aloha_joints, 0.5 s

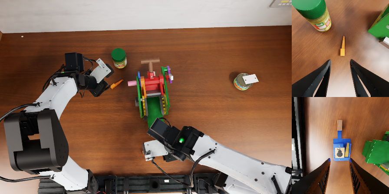R joints 55 81 46 -47 -2 -47, 138 -42 62, 5 14 -99, 98 20 8, 44. L joints 3 107 69 -31 23 48, 414 209 66, 35 -37 -86, -74 -67 -1, 43. Camera 67 31 785, 36 0 -93, -2 -100 -1
[0.054, 1.872, 1.197, -0.534, 0.393, 0.834, 0.44, 0.962, 1.405, 0.802, -0.827, -0.033, -0.827, 0.46]

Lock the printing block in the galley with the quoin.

[0.046, 1.899, 1.179, -0.512, 0.387, 0.835, 0.44, 0.962, 1.406, 0.802, -0.827, -0.033, -0.827, 0.47]
